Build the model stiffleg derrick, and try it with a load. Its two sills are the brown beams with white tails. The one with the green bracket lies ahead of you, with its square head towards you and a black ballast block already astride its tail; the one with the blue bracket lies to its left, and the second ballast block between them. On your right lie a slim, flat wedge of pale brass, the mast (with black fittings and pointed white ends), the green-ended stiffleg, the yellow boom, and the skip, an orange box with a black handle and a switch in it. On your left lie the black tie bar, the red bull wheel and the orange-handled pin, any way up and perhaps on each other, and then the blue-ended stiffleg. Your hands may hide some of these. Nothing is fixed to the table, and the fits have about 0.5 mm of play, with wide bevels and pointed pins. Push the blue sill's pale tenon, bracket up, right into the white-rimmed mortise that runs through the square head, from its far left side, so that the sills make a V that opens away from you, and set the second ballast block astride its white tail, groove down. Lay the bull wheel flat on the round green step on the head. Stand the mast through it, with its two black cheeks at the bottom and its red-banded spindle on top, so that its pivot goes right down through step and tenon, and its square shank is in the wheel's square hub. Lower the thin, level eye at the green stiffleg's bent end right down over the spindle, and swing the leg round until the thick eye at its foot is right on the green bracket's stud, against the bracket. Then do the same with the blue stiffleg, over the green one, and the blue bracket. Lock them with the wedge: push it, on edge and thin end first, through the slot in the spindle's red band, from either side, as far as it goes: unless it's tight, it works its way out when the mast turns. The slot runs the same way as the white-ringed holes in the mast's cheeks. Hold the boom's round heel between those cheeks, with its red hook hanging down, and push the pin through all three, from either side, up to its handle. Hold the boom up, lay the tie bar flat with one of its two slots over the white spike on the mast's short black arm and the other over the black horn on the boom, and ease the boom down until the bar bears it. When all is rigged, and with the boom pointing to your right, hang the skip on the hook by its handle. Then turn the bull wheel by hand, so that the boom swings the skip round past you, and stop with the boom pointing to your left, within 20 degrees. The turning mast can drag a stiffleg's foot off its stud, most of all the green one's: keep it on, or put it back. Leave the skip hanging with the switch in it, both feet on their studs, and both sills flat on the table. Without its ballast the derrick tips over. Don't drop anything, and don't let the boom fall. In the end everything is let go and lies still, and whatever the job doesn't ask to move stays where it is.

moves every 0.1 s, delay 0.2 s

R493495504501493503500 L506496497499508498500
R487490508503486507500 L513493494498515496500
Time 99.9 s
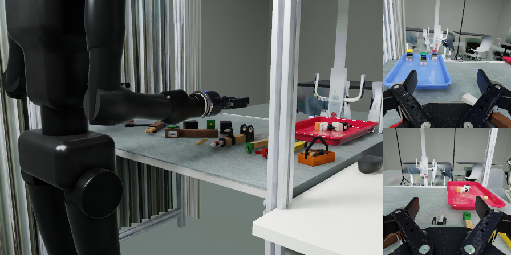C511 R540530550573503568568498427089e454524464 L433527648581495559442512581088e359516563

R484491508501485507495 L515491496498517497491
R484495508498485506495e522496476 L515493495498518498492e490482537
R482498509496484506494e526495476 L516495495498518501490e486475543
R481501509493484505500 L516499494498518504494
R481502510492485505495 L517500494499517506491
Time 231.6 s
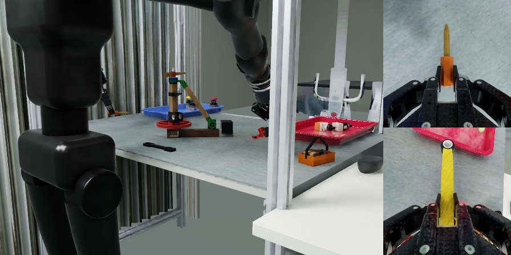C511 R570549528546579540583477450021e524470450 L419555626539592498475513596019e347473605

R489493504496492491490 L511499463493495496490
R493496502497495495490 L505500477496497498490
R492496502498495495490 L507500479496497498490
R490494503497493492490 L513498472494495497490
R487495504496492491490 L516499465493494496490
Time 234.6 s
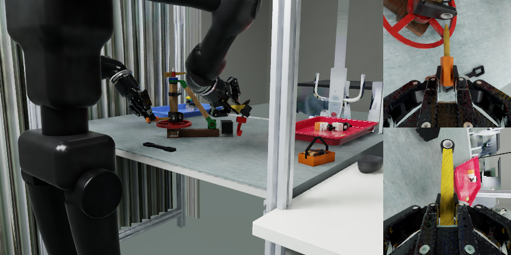C511 R534539543564547561544413522021e525471459 L467551563557581485452548574019e373504590

R473500511494487488490e498510510
R473499511494487487490e498509509
R474500510495488487490
R472501511495487488490
R474499511495487487490
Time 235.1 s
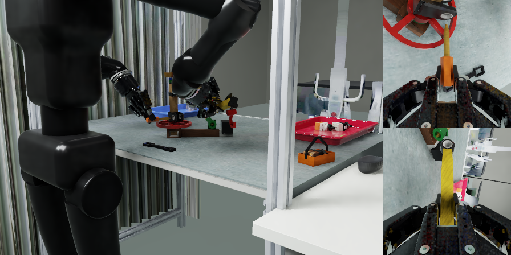C511 R521539548560538571513408538021e525475466 L467551563557581485452548574019e373504590

R474498511495488487490
R484499506497493493490
R486498506497493494490
R485498506496492492490
R484498507497492493490
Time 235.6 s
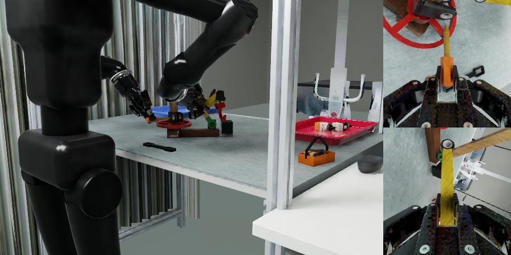C511 R511538552554533578488412546021e524477472 L467551563557581485453548574019e373504590

R490499504498495496490 Le498504495
R492499503499496496490e498504500 Le498504495
R491498503499496495490e498505499
R491500502498497497490
R492499503498496497490
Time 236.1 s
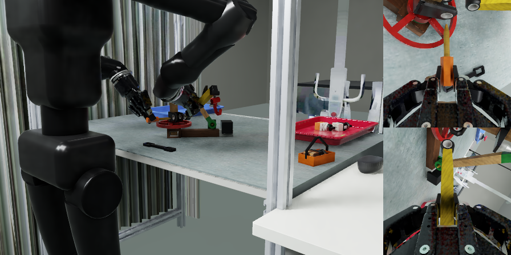C511 R506537554549531581474416547021e524477475 L467551563557581485452548574019e373505589

R492499503499496497490
R492499503499496497490
R493499502499497497490
R496499501
R497500500
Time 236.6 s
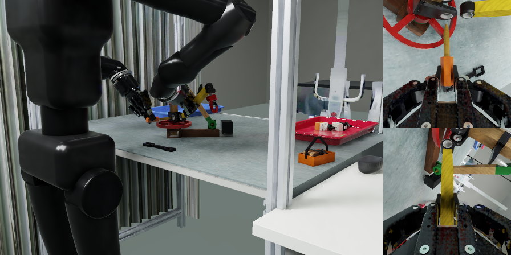C511 R503537556546530583467419548021e524477477 L467551563557581485452548574019e373505589

hold
hold
R496501506500500499490
R493502511501501498490
R491501513
R490502512
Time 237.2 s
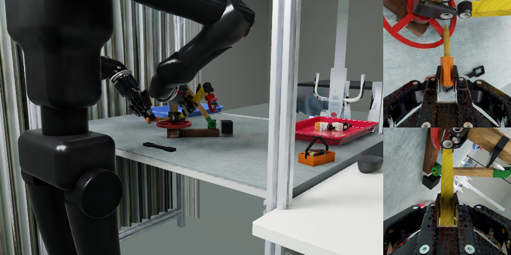C511 R502537558548528583465419547021e523479479 L467551563557581485452548574019e373505589

R492501511e494511504
R493501509e494511501
R495501505
R495501505
R495501505
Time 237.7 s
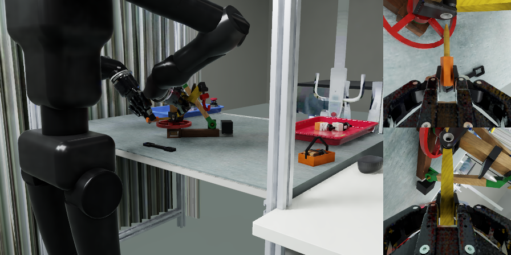C511 R498537563548528583465419547021e520483483 L467551563557581485452548574019e373505588

R496501506
R496500505e496508499
R496500503e497507497
R497501501
R499500499
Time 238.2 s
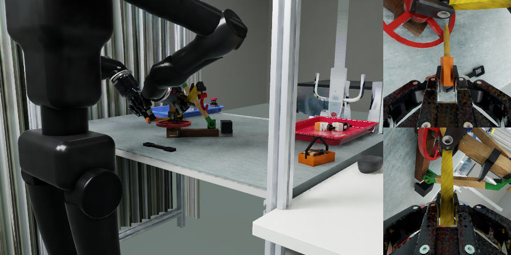C511 R497537565548528583465419547021e519484484 L467551563557581485452548574019e373505588

R500500497
R500500497
hold
hold
hold
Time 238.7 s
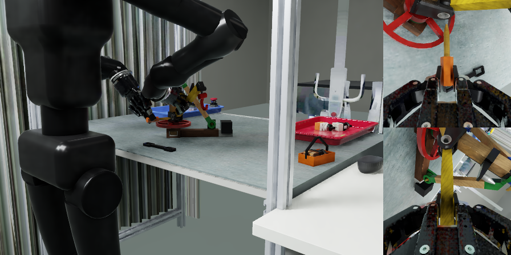C511 R497537565548528583465419547021e519484483 L467551563557581485452548574019e372505589

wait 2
L501499503500502499490
L501499507500503498490
L500500510
L499500510500502499490
L501499507
L503500506
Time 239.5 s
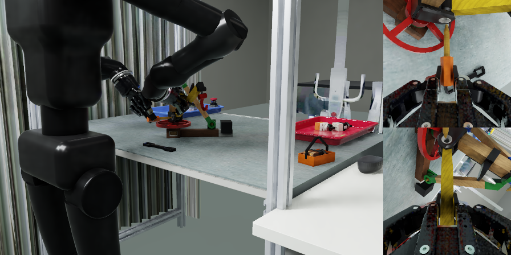C511 R497537564548528583466419547021e519485482 L467551565558579482457549576019e372504590

Re498506494 L503499503
Re498506493 L503499501
L503499500
L504499498
L502500500
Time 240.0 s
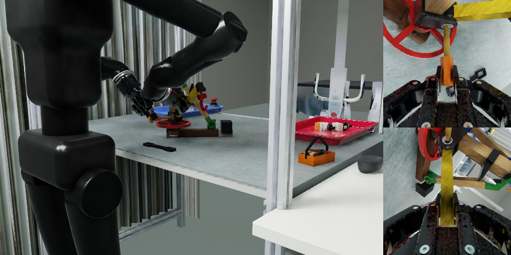C511 R497537564547528583466419547021e519486481 L469551567558579482457549576019e373503591

L500500502
R501500500 L499500504
R501500498 L498500505
R501499499 L500500503
R500498501e498505495 L503500500
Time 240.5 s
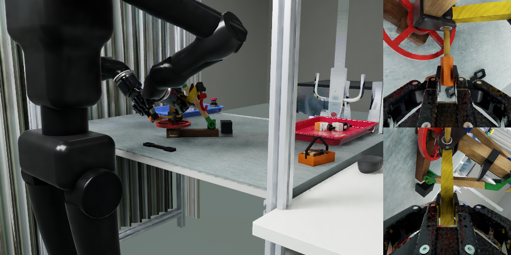C511 R497537564547528583466419547021e519486481 L469551568558579482457549576019e373503591

R499499502e497506496 L505500501
R499502501 L504500501
R500503501 L504500501
R500503500 L504500502
R500501499 L504500502
